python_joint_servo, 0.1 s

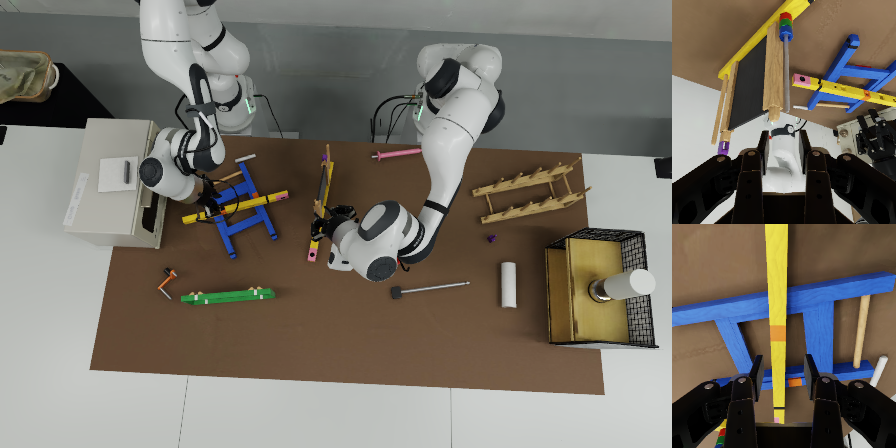R joints -10 -8 8 -139 17 123 61, 440 -345 100, -8 22 -97, -95 -31 1, 41. L joints -3 38 -36 -67 -22 81 -69, 508 -13 245, -56 -43 -71, 60 -80 1, 31. Camera 875 42 1449, -27 -1 -96, -4 100 0
right.servo_j([-0.170, -0.137, 0.135, -2.430, 0.304, 2.145, 1.057])
right.gripper.move(0.041)
left.servo_j([-0.045, 0.665, -0.628, -1.170, -0.384, 1.416, -1.197])
left.gripper.move(0.031)

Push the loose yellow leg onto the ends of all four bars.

right.servo_j([-0.174, -0.106, 0.128, -2.426, 0.322, 2.176, 1.037])
left.servo_j([-0.054, 0.679, -0.628, -1.153, -0.384, 1.415, -1.207])
left.gripper.move(0.030)
